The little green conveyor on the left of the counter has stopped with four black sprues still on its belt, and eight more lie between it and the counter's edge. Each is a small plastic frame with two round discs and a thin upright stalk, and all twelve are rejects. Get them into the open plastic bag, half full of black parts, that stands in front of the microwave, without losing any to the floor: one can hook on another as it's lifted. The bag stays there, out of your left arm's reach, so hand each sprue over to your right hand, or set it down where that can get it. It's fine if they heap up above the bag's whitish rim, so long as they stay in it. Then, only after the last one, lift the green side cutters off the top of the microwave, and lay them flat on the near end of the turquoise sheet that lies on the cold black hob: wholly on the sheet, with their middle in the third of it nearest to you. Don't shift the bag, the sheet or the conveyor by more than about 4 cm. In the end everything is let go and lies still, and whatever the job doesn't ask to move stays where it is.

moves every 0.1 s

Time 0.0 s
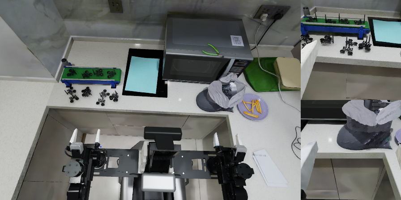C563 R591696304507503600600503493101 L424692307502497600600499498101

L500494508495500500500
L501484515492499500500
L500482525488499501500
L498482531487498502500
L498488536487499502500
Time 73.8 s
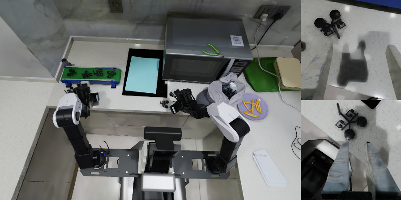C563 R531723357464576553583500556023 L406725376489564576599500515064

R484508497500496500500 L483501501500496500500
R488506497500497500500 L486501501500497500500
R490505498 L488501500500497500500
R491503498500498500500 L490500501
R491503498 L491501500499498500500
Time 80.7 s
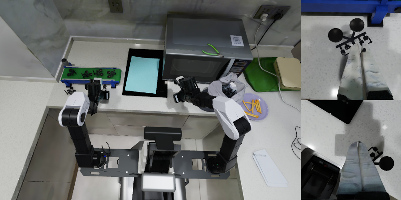C563 R539711369473577557590500543004 L427723380505564577600500493003

R529480504502508501497 L538502494500509500497
R530481504501508500497 L538502493500510500497
R530481504500508500497 L538502493500510500497
R530480505501508501497 L537503493500509500497
R529481505501508501497 L537503494500509500497
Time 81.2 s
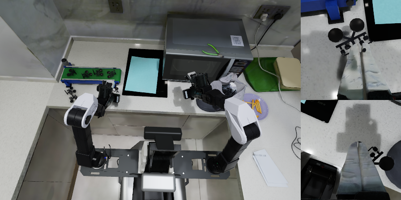C563 R552703370480577560595500531004 L445724377517564575597500477003

R530482504501508500497 L537503493500509500497
R530482504501507500497 L537502493500509500497
R530483504501507501497 L538503493499510500497
R531484504501508501497 L537503494499509500497
R532487504501508500497 L537504493499509500497
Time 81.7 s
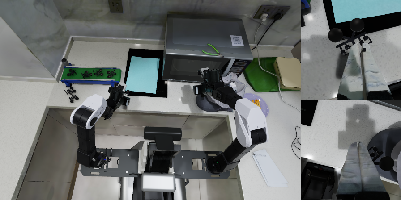C563 R567696372488577563598500519004 L462726373528565571593500463003

R533488504501508500497 L538503494500510500497
R533491504500508500497 L537503494500509500497
R534493504500508500497 L537503494500509500497
R534496504501507500497 L537503493499509500497
R534498504501507500497 L538504493499509500497
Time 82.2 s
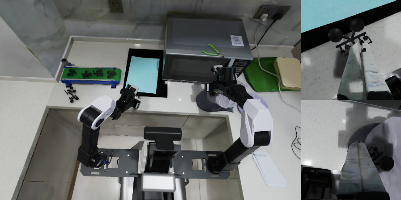C563 R582693373495577564600500507004 L479727369539565566586500449003

R535499504500508500497 L538503494500510499497
R534499504500508500497 L538503494500510499497
R534499504500508500497 L536503494500509500497
R534500504499508500497 L538503493500509500497
R535501505499507500497 L538503493500510500497
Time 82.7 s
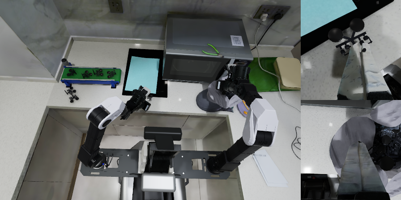C563 R596691374503576565600500495004 L495728367547564560578500438003

R534502505499507500497 L538504493499510500497
R532509504499507500497 L537506493499509500497
R528515503500506500497 L535507494500507500497
R518514502500504500497 L523506495500505500497
R509518499 L519507496500503500497
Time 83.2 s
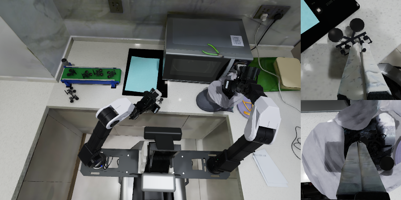C563 R610694376510575565599500485004 L511731364555565553569500428003

R504519500 L517508497
R502521499 L518509496500502500497
R502518499 L516508496
R501516499 L512507497500501500497
R501513499 L510505498
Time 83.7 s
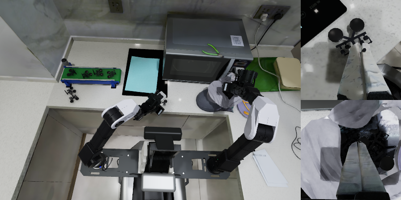C563 R611700376510575565599500485004 L517734362556565551567500426003

R500512499 L508505498
R500511499 L508505499
R500510500 L507505498
R500510499 L507505498
R500508500 L506503499
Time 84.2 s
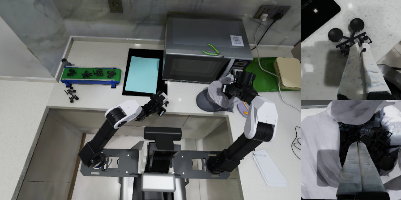C563 R611703376510575565599500485004 L520736362556565551567500426003

R500506499 L504501499
R500504500
R500503499
R500503499
R500502500
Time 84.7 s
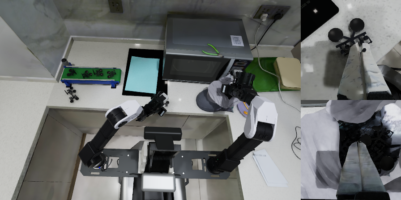C563 R610705376510576565599500485004 L521737361556565551567500426003

hold
hold
hold
hold
hold
R500499500500501500521 L500499500500501500540
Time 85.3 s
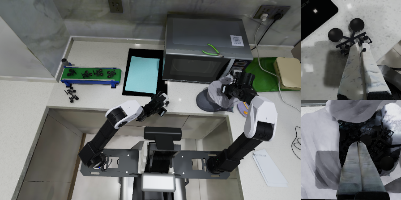C563 R610705376510576564599500485006 L521737361556565551567500426008

R500498499500501500521 L500498500500501500540
R500493498500500500514 L497490498500500500540
R500488498 L495482497500500500531
R497481497 L490471495500499500518
R494476495501499500500 L485468495500498500507
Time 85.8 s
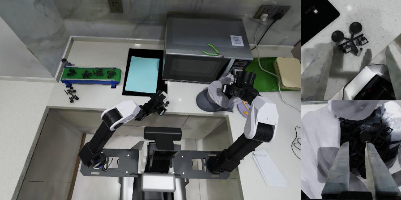C563 R610703374509577563599500485023 L520731360556565551567500426063

R486481494501496500500 L475475498500495500500
R480486494502495500500 L465486500500493500500
R475494493501494500500 L459498502500491501500
R475498492501494500500 L459502503499490501500
R475500492500494500500 L460502503499490500500
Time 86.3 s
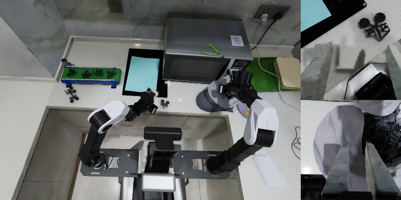C563 R601698372504577564600500494023 L504724361549565558577500436064

R475500492500494500500 L460500503500491500500
R474500492501494500500 L459501503500491500500
R474501492501494500500 L459501503500490500500
R475501492501494500500 L459501502500490501500
R475500493501494500500 L460501502500490501500
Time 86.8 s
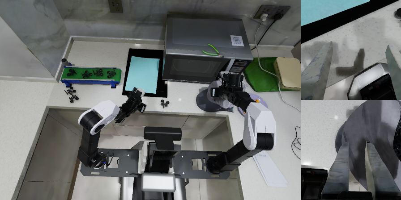C563 R589700369497577564600500504023 L485724363539564566586500449064

R475501492500494500500 L460501503500490500500
R475502493500494500500 L460501503499490500500
R476504493500494500500 L459501502499490500500
R476505493501494500500 L460501502500490500500
R476506493501494500500 L460502502500490500500
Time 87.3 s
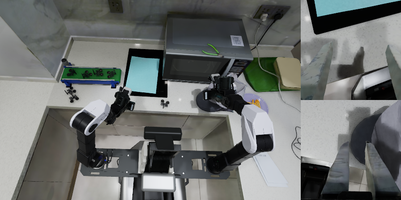C563 R578702366491576564599500514023 L466724366528564572593500464064

R476506493500494500500 L460502502500491500500
R476506493500494500500 L460501502500491500500
R476507493500494500500 L460501502499490500500
R476509493500494500500 L460501502499490500500
R476510494500494500500 L460500502500491500500
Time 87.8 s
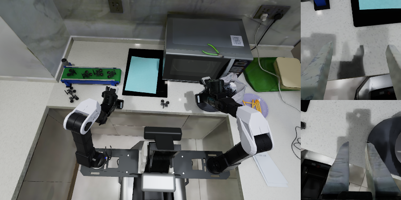C563 R568704364485576563597500523023 L449724368517564575598500478064

R477511494500494500500 L460501501500491500500
R477512494499494500500 L460501501500490500500
R478512494499494500500 L460502502500490500500
R477513494499494500500 L461502502499490500500
R477513494499494500500 L460503501499490500500
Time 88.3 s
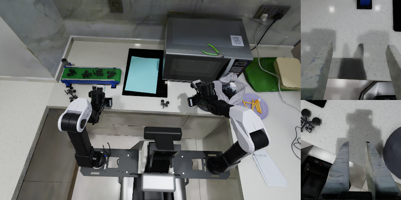C563 R556709362477576561594501534023 L429724369503564577600499496064

R477513494499494499500 L461502501499491500500
R478513494499494499500 L461502502499491500500
R477513493499494500500 L461501503500490500500
R478513493499494500500 L460501503500490500500
R478513494500494500500 L461501502500491500500
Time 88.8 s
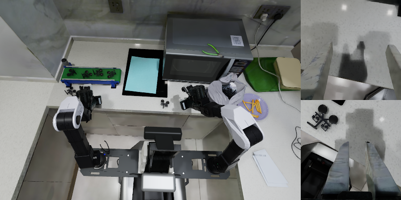C563 R546714360471576559590501543023 L410725371491564577599500512064

R477513494500494500500 L461501502500491500500
R477514493499494499500 L461502502499490500500
R477514493499494499500 L461502502499490500500
R477513494499494500500 L461501503500491500500
R478513494499494500500 L460502502500491500500
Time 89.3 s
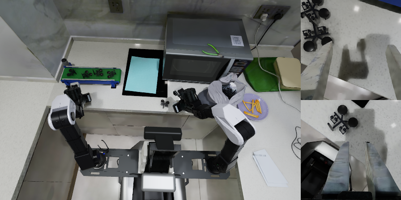C563 R536719358466576556586500552023 L394725373480564574596500527064

R479513494499494499500 L462502502500491500500
R486509495499496499500 L476501501500494500500
R488508496499497500500 L480501501500495500500
R487506498500497500500 L480501500499495500500
R487506497500497500500 L479502500499495500500
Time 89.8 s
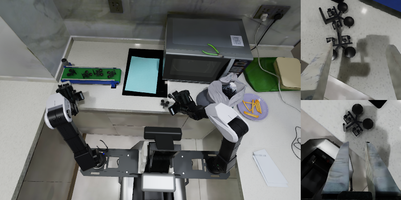C563 R529724356463577552582500557023 L380725375471563572593499538064

R489506497500497500500 L482501500500496500500
R491504498 L486501500500497500500
R493503498 L489501500499497500500
R493502499500498500500 L490502500
R494502499 L491501500500498499500
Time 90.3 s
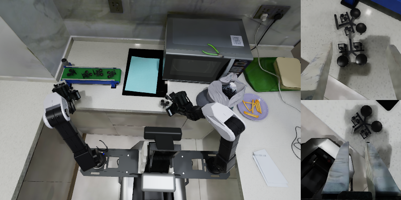C563 R525725355461577551580500560023 L374725375467563570591500542064

R494502499 L491502499
R494502499500499500500 L491501499500498500500
R495501499 L493501499
R497501500 L497501499
R498500500
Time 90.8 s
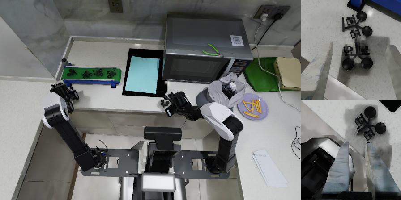C563 R524726355461577550579500561023 L372725376466563570590499544064

hold
hold
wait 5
R497504503 L498506504499500500462
R495509505 L496511507499500500462
R494514507 L495517510500500500476
